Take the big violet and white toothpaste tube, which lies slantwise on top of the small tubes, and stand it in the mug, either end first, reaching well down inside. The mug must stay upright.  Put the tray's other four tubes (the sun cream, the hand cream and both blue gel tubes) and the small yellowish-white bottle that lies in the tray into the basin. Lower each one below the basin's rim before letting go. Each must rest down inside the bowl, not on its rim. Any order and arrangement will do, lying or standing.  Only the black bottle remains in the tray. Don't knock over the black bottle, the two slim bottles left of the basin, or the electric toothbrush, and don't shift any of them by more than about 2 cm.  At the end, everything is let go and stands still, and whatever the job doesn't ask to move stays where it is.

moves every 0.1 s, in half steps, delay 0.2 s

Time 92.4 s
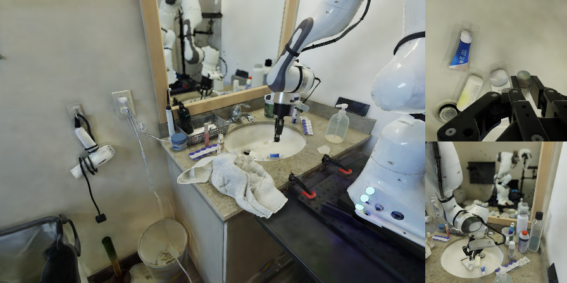C531 R576631457494597478474477406019e604472410

R550580497504514489490
R537574500505510490490
R525558505505508493490
R515550508505506493490
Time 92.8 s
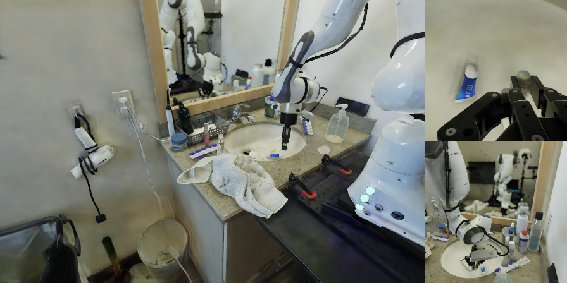C531 R583641455496597477469477408019e605477415

R509544513505504493490
R506540513506504495490
R503536513506504495490
R505534512506504495490
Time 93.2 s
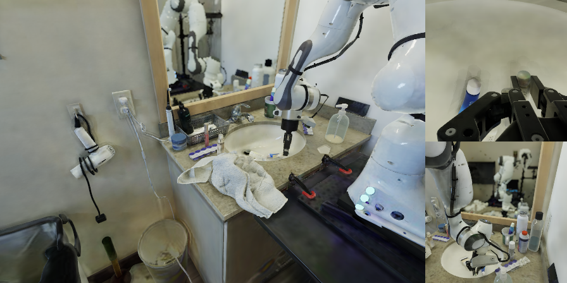C531 R584646455496597477468477408019e605481418

R504532510506502495490
R506530510505502493490
R505530509505502493490
R504524510506502495490
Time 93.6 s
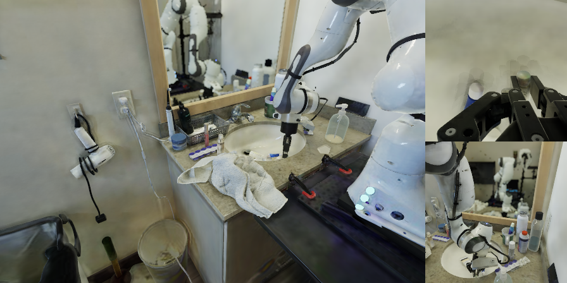C531 R584650455496597477467477408019e604484421

R504518510506502495490
R505514509506502495490
R505510509506502495490
R505508509506502495490
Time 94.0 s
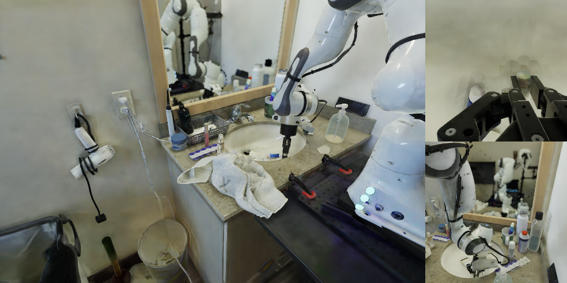C531 R584652455496597477467477408019e604486422

R505508509506502495490
R505508506503502495490
R503506503
hold
